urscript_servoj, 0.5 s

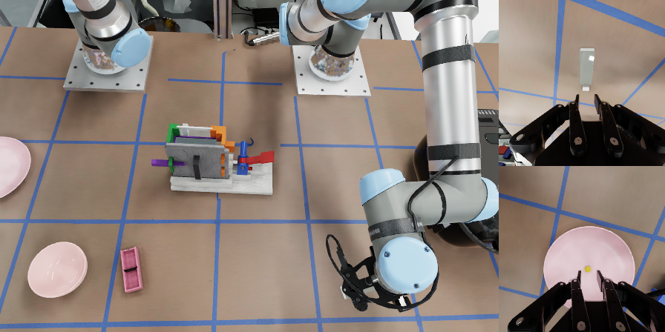R joints 45 -78 124 -136 -90 -150, 417 -605 48, 0 0 -100, 96 26 0, 35. L joints -86 -130 -76 -66 110 78, 714 383 70, -9 33 -94, -97 -25 0, 35. Camera 826 17 823, -47 7 -88, 2 100 7
servoj([0.7905, -1.3565, 2.1619, -2.3696, -1.5635, -2.6231]) # right
rq_move(154) # right
servoj([-1.4932, -2.2777, -1.3339, -1.1486, 1.9123, 1.3670]) # left
rq_move(154) # left

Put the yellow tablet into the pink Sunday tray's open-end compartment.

servoj([0.7907, -1.2981, 2.1850, -2.4510, -1.5635, -2.6211]) # right
rq_move(179) # right
rq_move(152) # left
